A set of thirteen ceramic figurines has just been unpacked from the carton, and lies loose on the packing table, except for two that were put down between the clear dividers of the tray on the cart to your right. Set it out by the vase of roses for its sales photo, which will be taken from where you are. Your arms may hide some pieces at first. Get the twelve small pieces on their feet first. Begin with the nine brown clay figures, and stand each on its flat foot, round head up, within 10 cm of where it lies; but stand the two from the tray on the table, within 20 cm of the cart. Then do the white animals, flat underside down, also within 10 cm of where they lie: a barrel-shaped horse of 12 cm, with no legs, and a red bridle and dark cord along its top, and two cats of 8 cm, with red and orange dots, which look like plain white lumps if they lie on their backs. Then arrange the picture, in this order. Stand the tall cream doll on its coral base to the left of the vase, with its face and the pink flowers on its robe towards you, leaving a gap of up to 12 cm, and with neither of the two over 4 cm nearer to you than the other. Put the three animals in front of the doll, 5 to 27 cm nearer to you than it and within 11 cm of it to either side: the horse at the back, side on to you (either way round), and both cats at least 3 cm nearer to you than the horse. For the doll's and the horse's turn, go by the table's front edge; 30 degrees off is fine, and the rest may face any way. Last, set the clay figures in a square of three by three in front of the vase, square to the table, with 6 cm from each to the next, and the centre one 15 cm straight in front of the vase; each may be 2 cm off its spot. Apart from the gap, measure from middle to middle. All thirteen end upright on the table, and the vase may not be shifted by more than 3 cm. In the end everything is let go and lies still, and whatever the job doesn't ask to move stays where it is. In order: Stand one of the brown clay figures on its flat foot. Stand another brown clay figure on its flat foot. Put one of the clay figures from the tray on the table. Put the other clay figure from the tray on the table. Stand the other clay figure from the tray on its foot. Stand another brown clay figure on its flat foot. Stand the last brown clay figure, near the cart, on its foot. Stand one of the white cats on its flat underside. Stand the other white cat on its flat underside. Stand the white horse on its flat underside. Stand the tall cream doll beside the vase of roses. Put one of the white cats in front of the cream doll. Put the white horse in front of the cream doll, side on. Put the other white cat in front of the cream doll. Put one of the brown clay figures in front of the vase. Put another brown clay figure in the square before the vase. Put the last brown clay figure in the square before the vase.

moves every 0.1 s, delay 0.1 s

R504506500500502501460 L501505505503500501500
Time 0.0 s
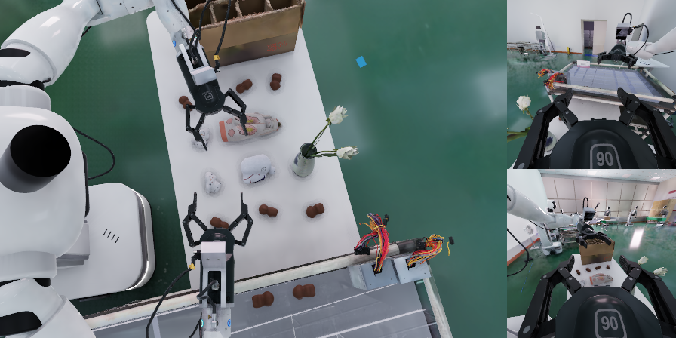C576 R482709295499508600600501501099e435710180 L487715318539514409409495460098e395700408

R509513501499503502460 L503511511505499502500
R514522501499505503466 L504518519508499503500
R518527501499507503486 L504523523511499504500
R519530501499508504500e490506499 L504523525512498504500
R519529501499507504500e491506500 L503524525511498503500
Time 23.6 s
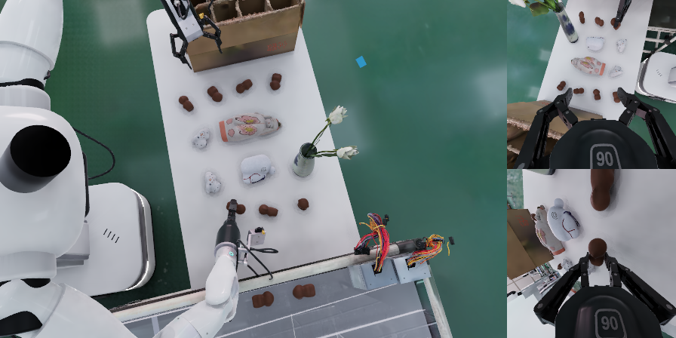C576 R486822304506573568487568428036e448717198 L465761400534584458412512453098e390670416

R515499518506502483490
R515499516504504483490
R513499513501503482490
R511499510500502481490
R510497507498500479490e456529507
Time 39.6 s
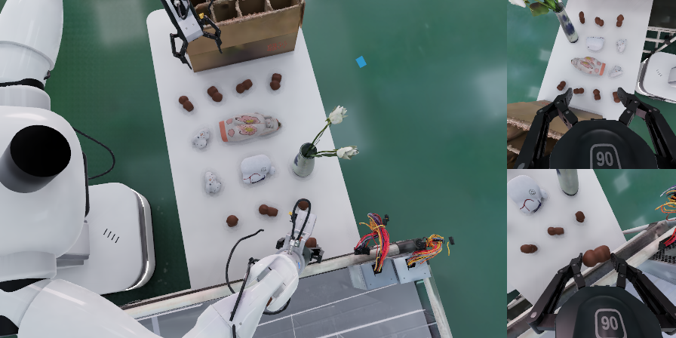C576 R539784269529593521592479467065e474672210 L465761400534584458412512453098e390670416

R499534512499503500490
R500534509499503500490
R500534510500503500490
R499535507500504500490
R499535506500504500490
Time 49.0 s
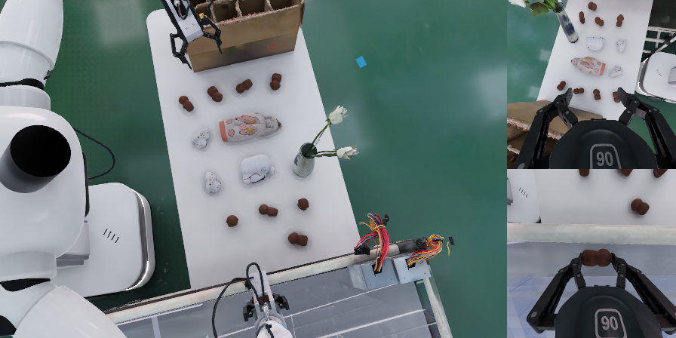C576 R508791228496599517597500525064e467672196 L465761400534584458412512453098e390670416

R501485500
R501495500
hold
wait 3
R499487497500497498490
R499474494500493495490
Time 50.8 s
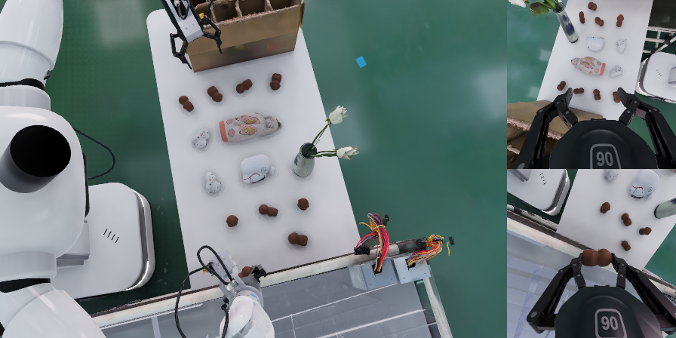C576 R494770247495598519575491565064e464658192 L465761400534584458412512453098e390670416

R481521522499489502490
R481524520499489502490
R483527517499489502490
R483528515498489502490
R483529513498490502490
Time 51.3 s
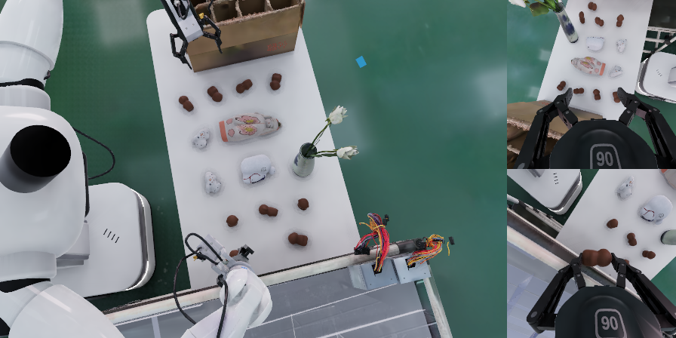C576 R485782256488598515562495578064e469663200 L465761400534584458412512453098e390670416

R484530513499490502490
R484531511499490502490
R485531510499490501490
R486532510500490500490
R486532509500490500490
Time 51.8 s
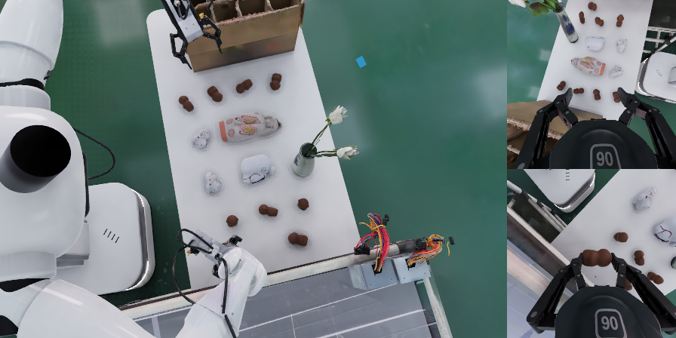C576 R477797261484598512547498588064e473672209 L465761400534584458412512453098e390670416

R485532508499490501490
R485532508499490500490
R486532508500490500490
R486532508500490500490
R488532507499490499490
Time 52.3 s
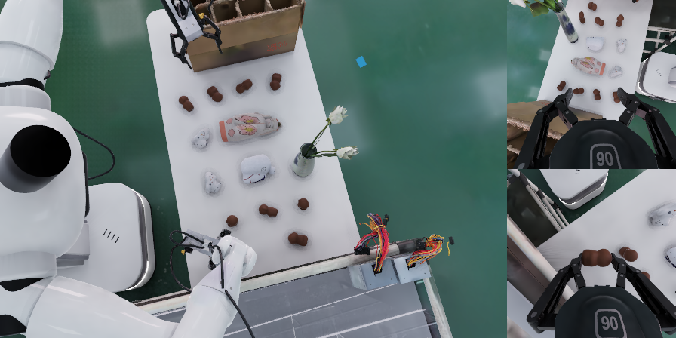C576 R470813265481598507531499595064e474682216 L465761400534584458412512453098e390670416

R489529506499490499490e497525512
R492521504500493499490e496521507
R495517502500495499490
R498515502500496499490
R498514502500497499490
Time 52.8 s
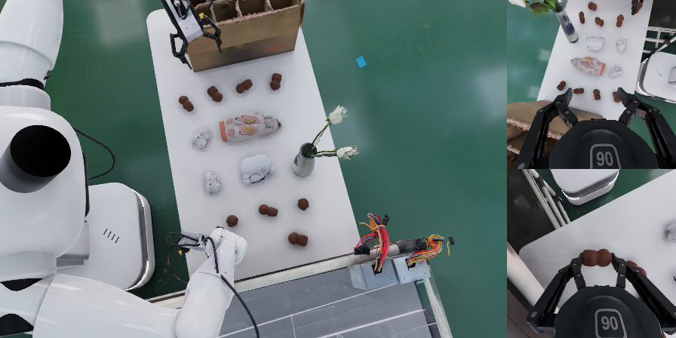C576 R467824266482598504519499598064e474691220 L465761400534584458412512453098e390670416

R499511502500498500490
R498509502500498500490
R498508502
R498506501500498500490
R500506500
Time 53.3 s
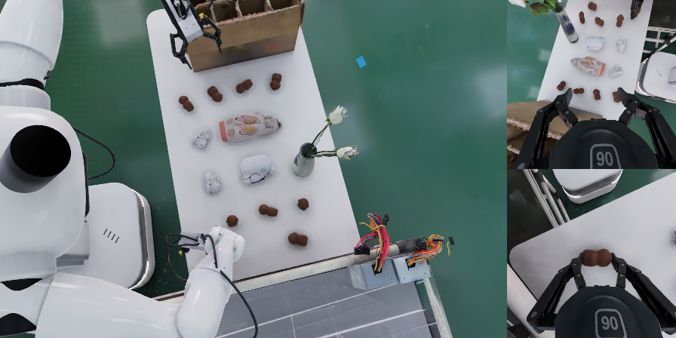C576 R466828266483598504516499599064e473695222 L465761400534584458412512453098e390670416

R501507501e496511499
R500507501e495512499
R499504500
hold
hold
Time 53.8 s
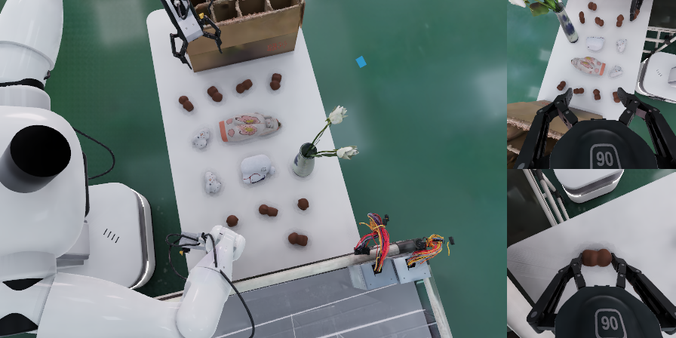C576 R466830267483598503516499599064e472698223 L465761400534584458412512453098e390670416

hold
R500501500500501500514 L501504492499502500460
R500501500500501500511 L502507485498503501460
R503487499500500500509 L503512475498505501465
R506473499 L503515469497506501485
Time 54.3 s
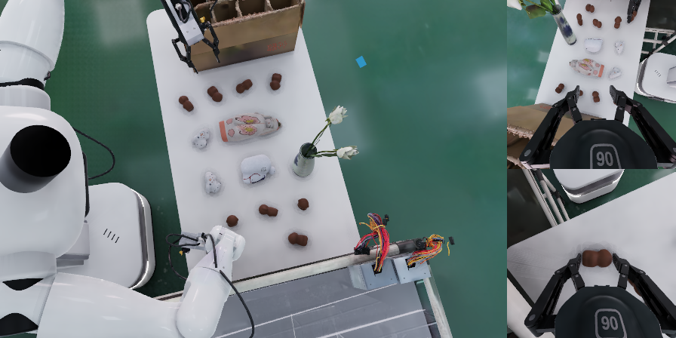C576 R466829266482598503516500599073e472696221 L466764395532584455411510456059e392671416

R507465499501505501500 L502515469497507501500
R506464498502511502500 L503514472498506501500
R506472497502510502500 L502510479498504501500
R506472495502510502500 L501510479498504501500
R506468494503513503500e495487476 L502511477498505501500
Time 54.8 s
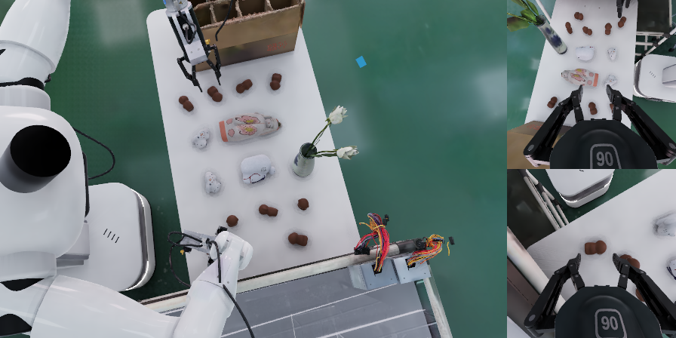C576 R469814266481598508529498596073e473687214 L467770382526582449407507464055e396674415

R507470494502513503500e495489478 L502510478498505501500
R506471491502513503500 L502510478498504500500e507500499
R506467492503514503500 L501512477498504500500e506500499
R507468491502513502500 L501510478498504500500
R507469490502513502500 L502510478499504500500
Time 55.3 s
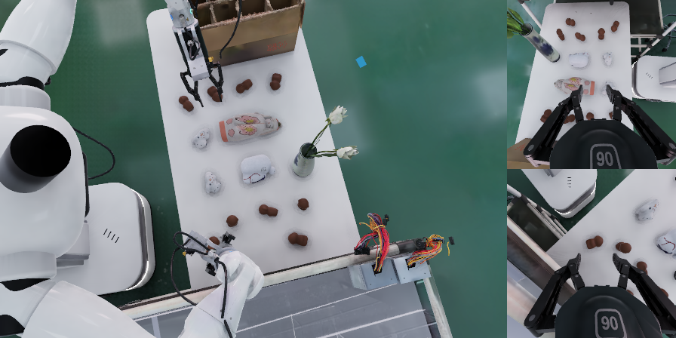C576 R473798262479596517551496586073e470680203 L468775371522580445404506471055e400676414

R507467489503514502500 L501512476499504501500
R507471489503513502500 L501510478498504501500
R508472487503513502500 L500511478498504500500
R509471485503515502500 L500512475498504500500
R509475486502513501500 L500510478499504500500
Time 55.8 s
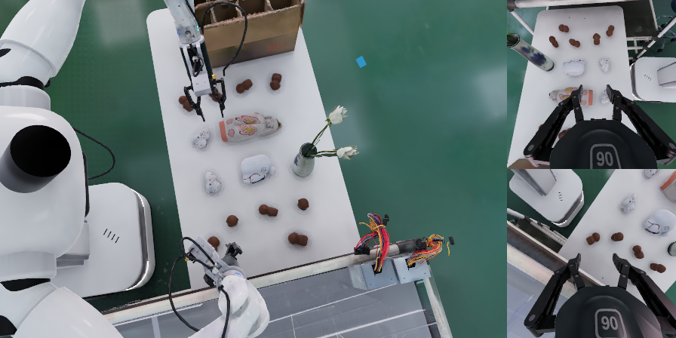C576 R477783256481594527570494571073e464673192 L469780360517579441403505478055e404680413

R509476484503514500500 L500510477498504500500
R510474481504516500500 L500513474498505500500
R507480484503512500500 L500510479499504500500
R508481483503513500500 L500510478499503500500
R510478479504516500500e473488476 L499513474498504500500
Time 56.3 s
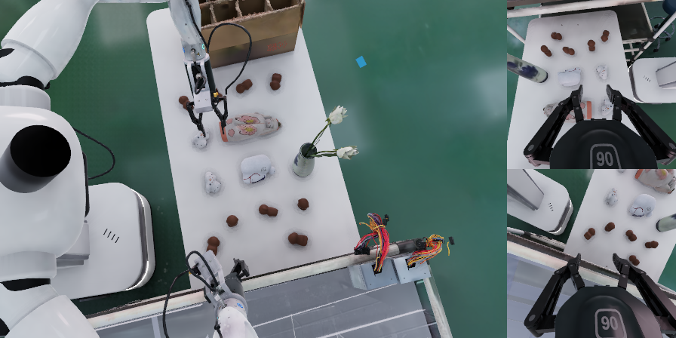C576 R481772248488593535585491552073e454669181 L470785349514577438401505484055e408684411

R507483482503512500500e479489482 L498510479498504500500
R509484483503513499500 L500510478499503500500
R510481479504516499500 L500513473499504499500
R511479473505518499500 L497515465498506499500
R510478472505518499500 L498516467498505499500
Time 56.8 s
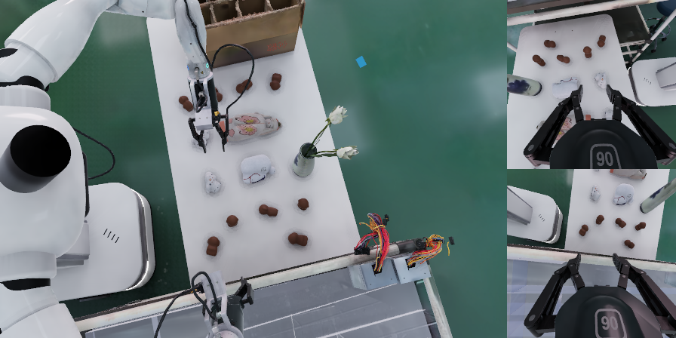C576 R486763237499590543595488528073e442666171 L469791336510575435401506491055e413689408

R510479472504519500500 L498515466498505499500
R509479472504518500500 L497515467498505499500
R509479472505517500500 L497515467498505499500
R509479472505517500500 L497515467498504499500
R507481475504516500500 L498515466499504499500
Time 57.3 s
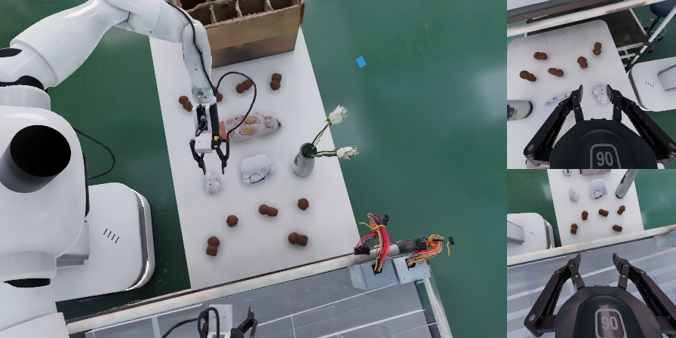C576 R491753223514587547599487495073e430667165 L469798319507573432400507498055e418696402

R506483478504513500500 L497515466499505499500
R503490487502507500500 L497514466498505499500
R501496496 L496515467498504499500
L497516467499504498500
L497515467499504498500
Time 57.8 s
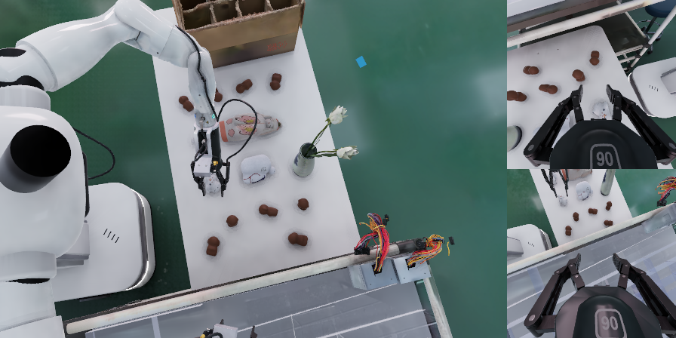C576 R493749217519586548598487483073e425667163 L468806303503571430401510505055e423703395

L496514466499504498500
L496515467499504498500
L497516467499503498500e505519480
L497515469499503498500
L499509480
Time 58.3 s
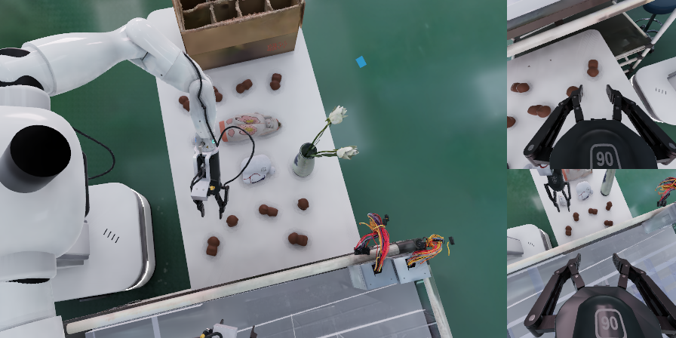C576 R493749217519586548598487483073e425667163 L466813286501570428402513511055e427711387

Re497495499 L501507484500501499500
Re497495499 L501509483500501498500
R503497501 L498509482
L498508487500502499500
L500506490
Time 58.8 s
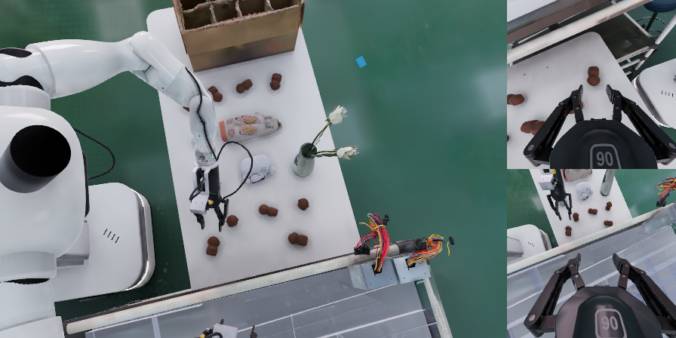C576 R493749217519586548598487483073e424666163 L467817278502569428402516513055e428715381

L499505491
L498505492
L499505493500501499500
L499505493
L500505493
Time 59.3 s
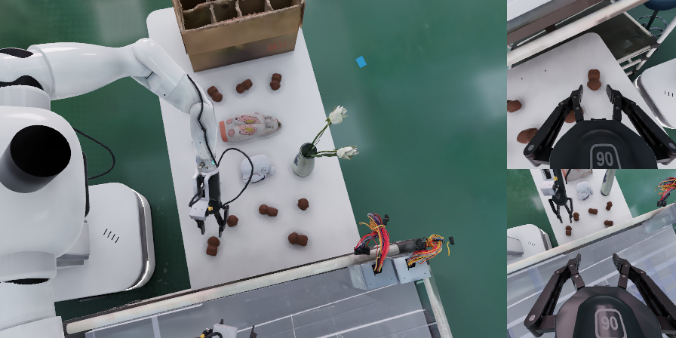C576 R493749217519586548598487483073e424666163 L466819275501569428403517515055e429716378

L500504494
L499502497
L499501499
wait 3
L499505493500499500500
L498508487500498500500
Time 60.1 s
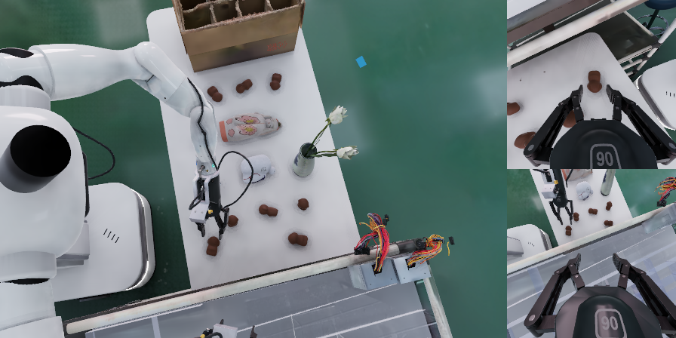C576 R493749217519586548598487483073e424666163 L467820273502569428402517514055e430718376

L498510485
L500510487
L501509490
L501506492
L502504493
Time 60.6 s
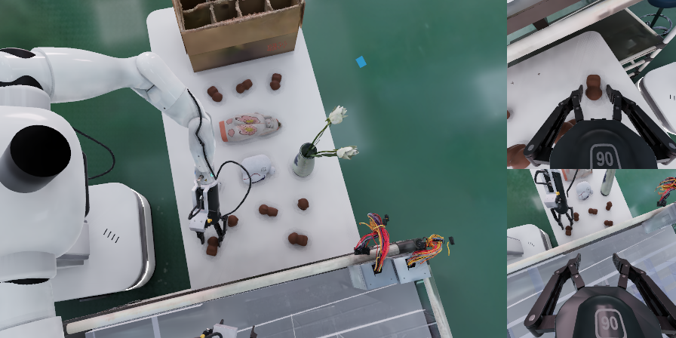C576 R493749217519586548598487483073e424666163 L466825267502570428402517513055e430721371

L502504494
L502504494
L502504494
L502504493
L502502495
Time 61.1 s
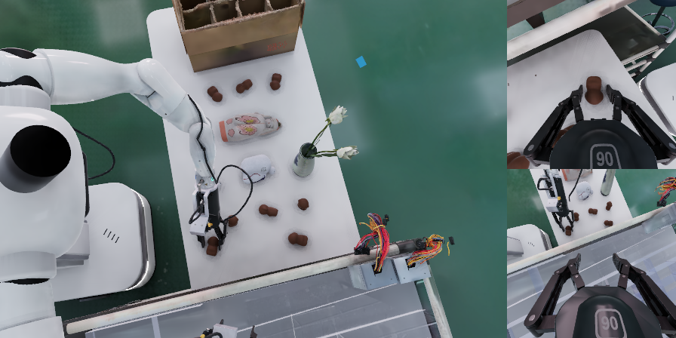C576 R493749217519586548598487483073e424666163 L466828264502570428402517513055e430722368

L501499498
hold
hold
hold
L501500501500499500460
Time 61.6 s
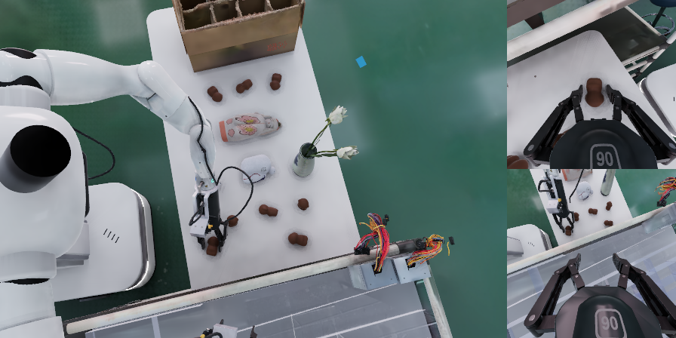C576 R493749217519586548598487483073e424666163 L466828264502569428402517513055e430723367

L501500500500499500460
L500500500500500500460
L499500500500500500462
L500500500500500500462
L500500500500500500462
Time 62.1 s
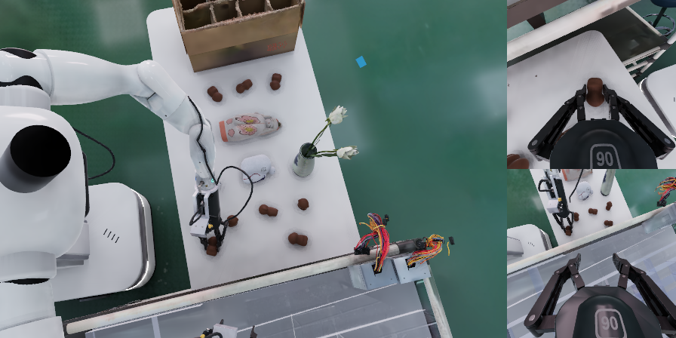C576 R493749217519586548598487483073e424666163 L466828264503569428402517512039e430722368

L500497500
L500493500
L501487500
L502483501
L501489501
L501496501
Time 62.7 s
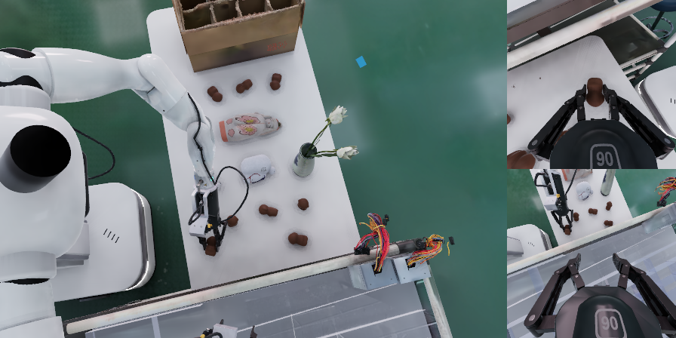C576 R493749217519586548598487483073e424666163 L466822264503569428402517512039e431720371

hold
hold
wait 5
L501498500500503496490
L501497501500505492490
L503494502500508488490
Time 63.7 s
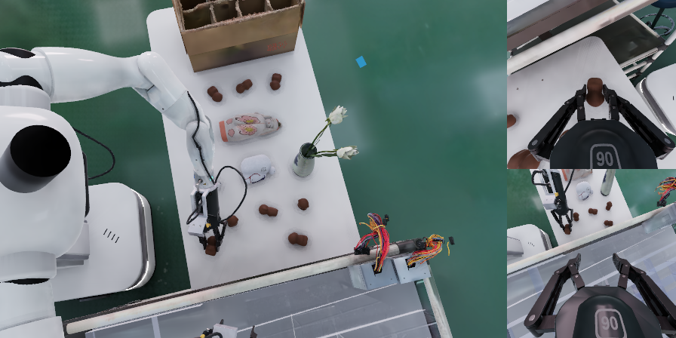C576 R493749217519586548598487483073e424666163 L467821264504569428404523516039e431719372

L504493504500510486490
L508492503501511485490
L510493503501512485490
L512492502502512485490
L512493503502511486490
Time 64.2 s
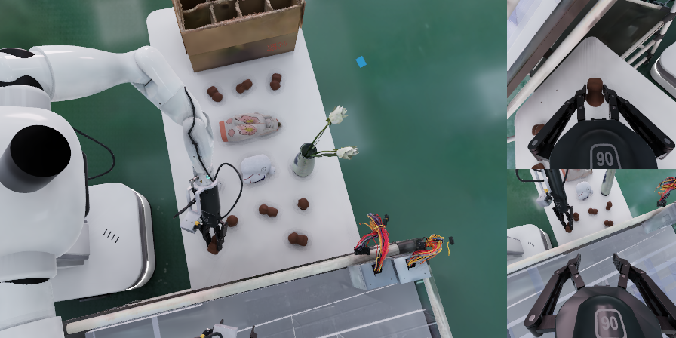C576 R493749217519586548598487483073e424666163 L470818266507569428419546536039e430718375

L513492502502513485490
L513493502502512486490
L515493501503512485490
L513493500503512485490
L514492500502512485490
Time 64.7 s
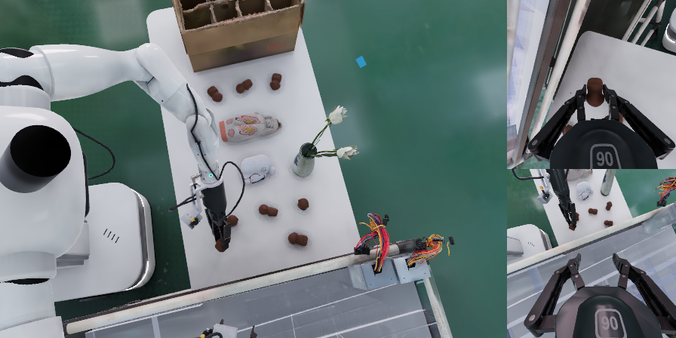C576 R493749217519586548598487483073e424666163 L477815267510570430445563555039e432716375

L514493501502512485490
L515493501503511486490
L514494501503511486490
L512494500503512485490
L513495502503512485490
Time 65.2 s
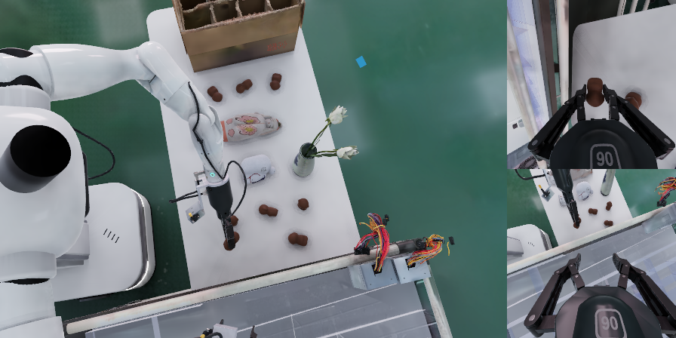C576 R493749217519586548598487483073e424666163 L484812268514571431476570567039e433715375

L515495502503512485490
L515498504503511485490
L512500504504511485490
L512501505504510486490
L512502505504511485490
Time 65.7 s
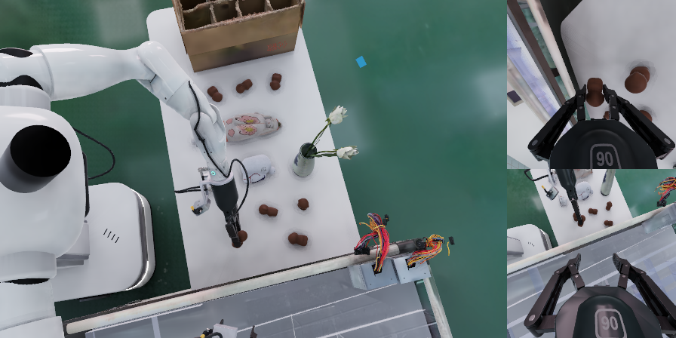C576 R493749217519586548598487483073e424666163 L490811270519571432512567574039e433715375

L513503506504510485490
L512504507504510485490
L512504507505510485490
L512504506505509485490
L511504505505510485490
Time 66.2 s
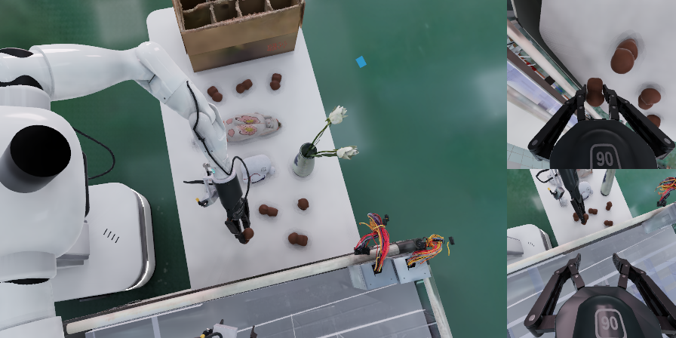C576 R493749217519586548598487483073e424666163 L497813273526571434544552573039e432716375

L509506504505510486490
L513505504505510485490
L513504502505510485490
L512505500505509486490
L513507498506510486490
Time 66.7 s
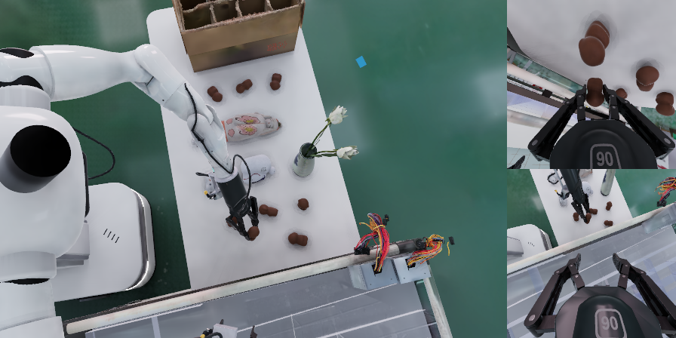C576 R493749217519586548598487483073e424666163 L502815275532570436570529566039e430719374

L513509497507511486490
L514509495507511487490
L512510493508511488490
L507505494504506494490
L503506496502503497490
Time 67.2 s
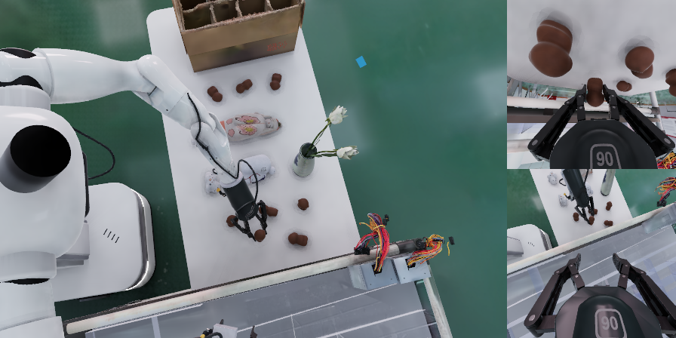C576 R493749217519586548598487483073e424666163 L507820273535570438585504553039e431721368

L502509499502502498490
L501510497502503498490
L501508497501503499490
L500506498501501499490
L499506498
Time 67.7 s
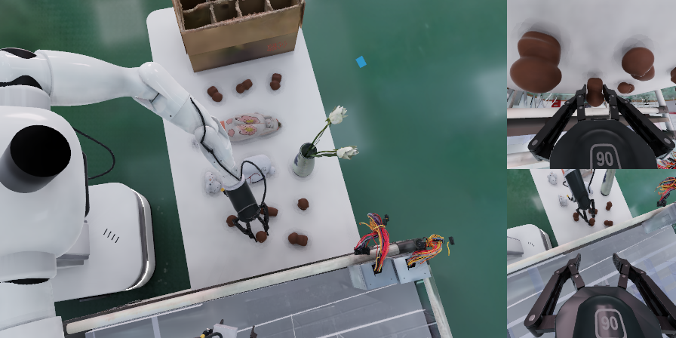C576 R493749217519586548598487483073e424666163 L509824274535571439587499550039e432723364

L499507498
L499508499
L499504498
L498502498
L497502499
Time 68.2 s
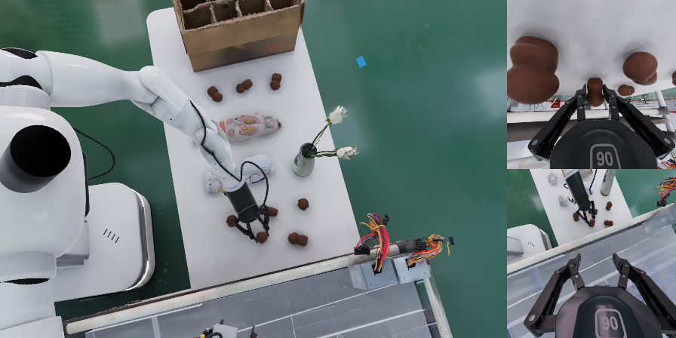C576 R493749217519586548598487483073e424666163 L509826273536571440587498550038e431724363

L497502499
L497502499
L497502499
L497502499
L498502500
L498502500
L498502501
L498502501
L498502501500500501516
L498502501500501501516
L499501501500501501514
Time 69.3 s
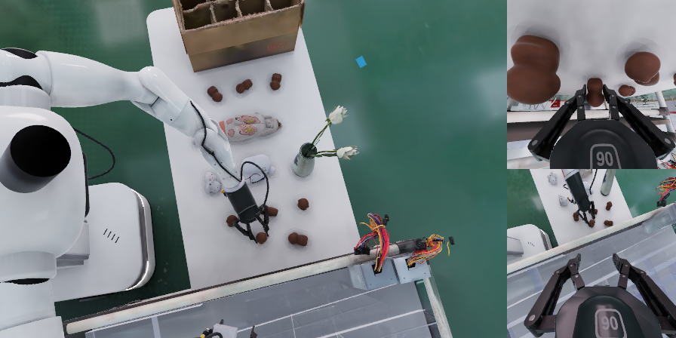C576 R493749217519586548598487483073e424666163 L507828273534572440587499548049e431724362

L505496498499499499505
L504497499
hold
hold
L496491509
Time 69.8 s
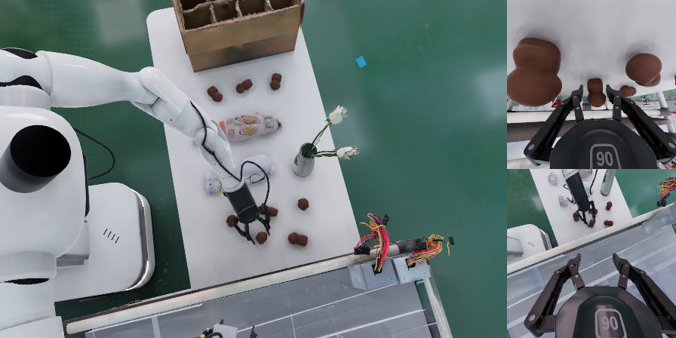C576 R493749217519586548598487483073e424666163 L508827273535571439587499549054e431722365

L492481516
L491477526503502502500
L489477530505503506500
L492481532506502507500
L491487532507502508500
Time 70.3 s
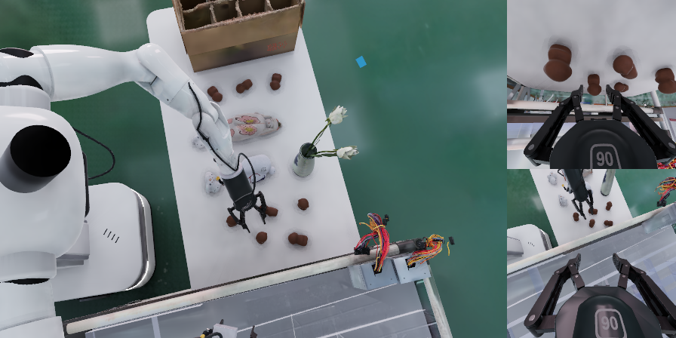C576 R493749217519586548598487483074e424666163 L503816285528576442587505549054e434713375

L490491533509501508500
L491491532509500507500
L490494533509501506500
L490495534509500506500
L489495533508500506500
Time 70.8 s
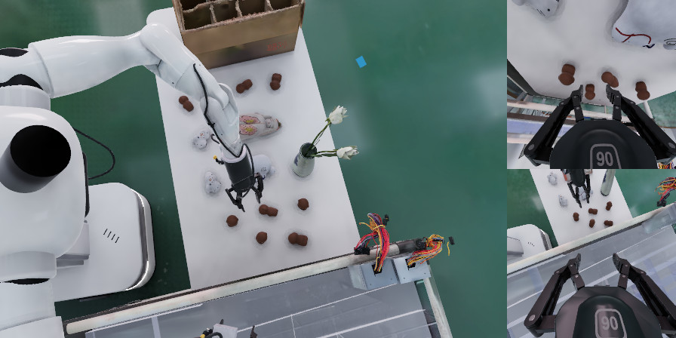C576 R493749217519586548598487483074e424666163 L498813302517588455586509550054e440701380

L489495533509500506500
L489496533509498506500
L489496532509499505500
L487497532509500504500
L488496534509499504500
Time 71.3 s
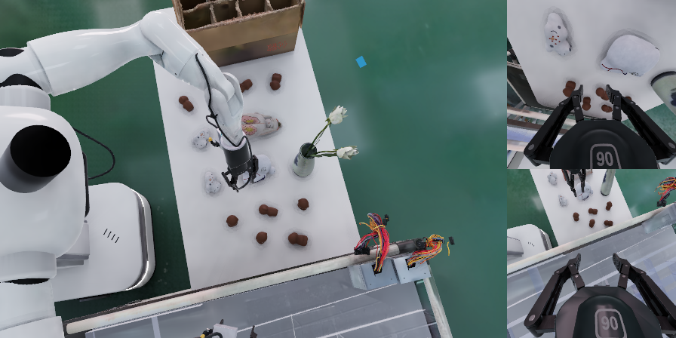C576 R493749217519586548598487483074e424666163 L492811318509595469584509553054e444692381

L488496534509499505500
L488497534509499504500
L488497532509498504500
L487497532509499504500
L489497532509499504500
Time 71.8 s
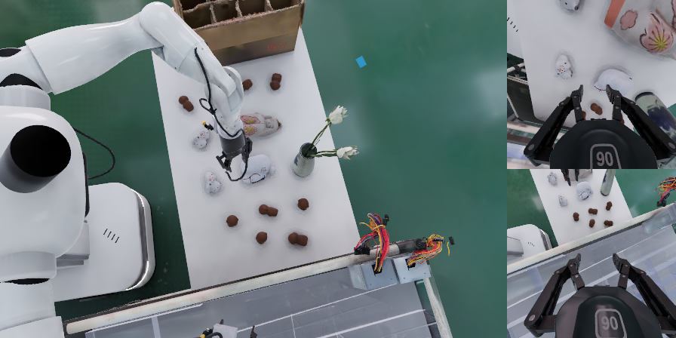C576 R493749217519586548598487483074e424666163 L486809336502599485582507557054e446686382

L488498532509499504500
L488498532510498504500
L488499533510498504500
L489499532509499503500e502500497
L489500533509499503500e501501498
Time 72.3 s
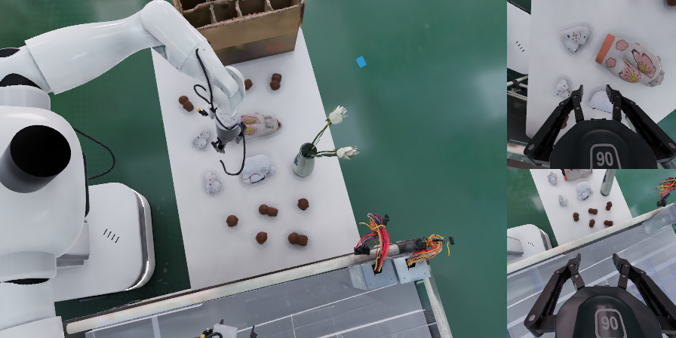C576 R493749217519586548598487483074e424666163 L479808353495600502579503561054e448683380

L489501532509499503500
L489502533510498503500
L490502533510498503500
L490503533509499503500
L491505533509499503500
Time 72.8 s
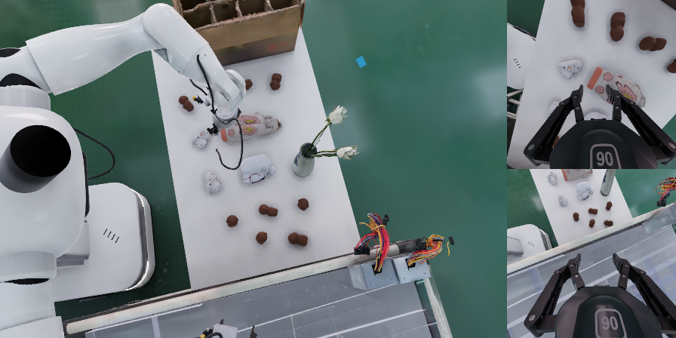C576 R493749217519586548598487483074e424666163 L474809370489598518577497563054e449684378

L490507533509499503500
L491509532509499503500
L492509533510499503500e506506487
L493510532510499503500e505507486
L494511529508499502500
